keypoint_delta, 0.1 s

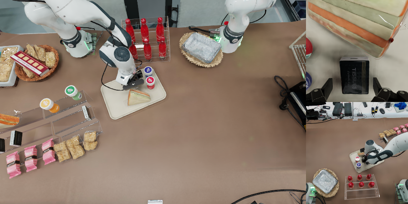R -171 917 521, -3 99 16, -93 3 -37, 78. Camera 949, -4 92 38, 100 4 0

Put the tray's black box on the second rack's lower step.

R501502497496503493497498492
